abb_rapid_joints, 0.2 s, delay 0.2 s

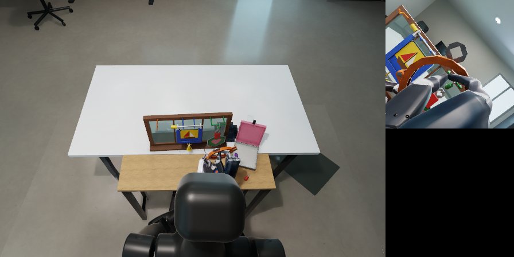R joints -12 6 21 -26 -54 18 -26, 414 -75 294, 83 51 20, 17 -59 79, 0, tips 1 97 165, 2 122 176, -12 97 120, -32 101 120, -51 103 118. L joints -23 0 -49 -2 -16 -5 51, 426 -72 199, 34 -81 47, 91 41 5, 12, tips -13 113 154, -13 153 160, 5 116 106, 20 117 104, 41 119 104. Camera -81 41 1200, 56 1 -83, 3 -100 1
T_ROB_R: MoveAbsJ [-11.7,5.7,20.9,-26.0,-54.4,18.5,-26.0], vmax, fine, tool0;
T_ROB_R: g_MoveTo 0.0;
T_ROB_R: Set_thumb [0.6,97.2,164.7];
T_ROB_R: Set_index [1.7,122.4,175.6];
T_ROB_R: Set_middle [-12.0,96.7,120.1];
T_ROB_R: Set_ring [-32.1,100.8,119.7];
T_ROB_R: Set_little [-50.6,103.1,118.4];
T_ROB_L: MoveAbsJ [-23.2,-0.4,-48.8,-1.9,-15.7,-5.2,50.7], vmax, fine, tool0;
T_ROB_L: g_MoveTo 12.4;
T_ROB_L: Set_thumb [-12.9,113.2,154.2];
T_ROB_L: Set_index [-13.1,153.3,159.9];
T_ROB_L: Set_middle [4.8,115.9,106.4];
T_ROB_L: Set_ring [20.2,116.6,103.6];
T_ROB_L: Set_little [41.1,119.2,104.4];

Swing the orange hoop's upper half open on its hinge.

T_ROB_R: MoveAbsJ [-13.9,4.6,23.6,-28.4,-73.2,16.0,-17.0], vmax, fine, tool0;
T_ROB_R: Set_thumb [0.6,96.8,164.9];
T_ROB_R: Set_index [1.6,123.1,176.0];
T_ROB_L: MoveAbsJ [-23.2,-0.4,-48.9,-2.0,-15.7,-5.0,50.7], vmax, fine, tool0;
T_ROB_L: g_MoveTo 0.0;
T_ROB_L: Set_thumb [-13.0,112.8,154.4];
T_ROB_L: Set_middle [4.7,115.9,106.2];
